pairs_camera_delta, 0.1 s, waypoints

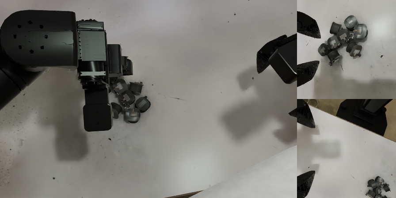R 242 -10 719, -22 43 88, -51 -82 27, 92. L -89 -59 831, 1 8 100, -100 5 1, 51. Camera 827, 0 -31 -95

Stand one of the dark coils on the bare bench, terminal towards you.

R: position x=+0 y=+0 z=+0 rotation rx=-0.2 ry=+0.1 rz=-0.3 | L: position x=+0 y=+0 z=+0 rotation rx=+0.1 ry=+0.0 rz=+0.0
